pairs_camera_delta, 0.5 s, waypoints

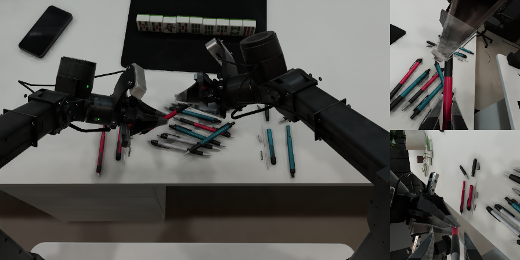R -17 -57 770, -86 12 49, 50 29 81, 33. L -70 -22 790, 92 13 36, 17 71 -68, 10. Camera 850, 0 -37 -93

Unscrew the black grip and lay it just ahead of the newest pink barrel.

R: position x=-5 y=+15 z=-3 rotation rx=-3.4 ry=+0.2 rz=-12.9 grip=+1 | L: position x=-8 y=+1 z=+3 rotation rx=+14.2 ry=+4.0 rz=+3.5 grip=-10
